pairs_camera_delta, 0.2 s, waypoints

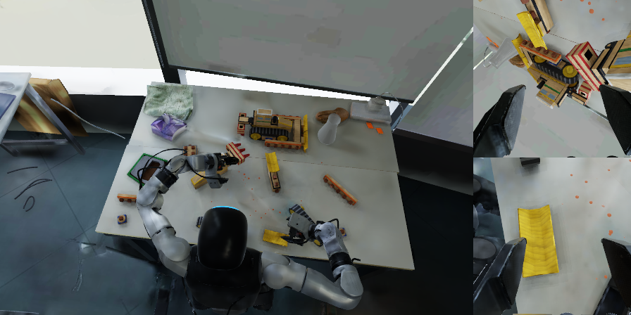R 179 255 1041, -67 8 74, 38 -81 44, 63. L -26 13 1071, 62 -3 78, -78 7 62, 63. Camera 1107, 0 -51 -86

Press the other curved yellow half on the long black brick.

R: position x=+3 y=+15 z=+0 rotation rx=-1.7 ry=-0.6 rz=-2.3 grip=+1 | L: position x=+0 y=+0 z=+0 rotation rx=-0.1 ry=+0.0 rz=+0.0 grip=-1
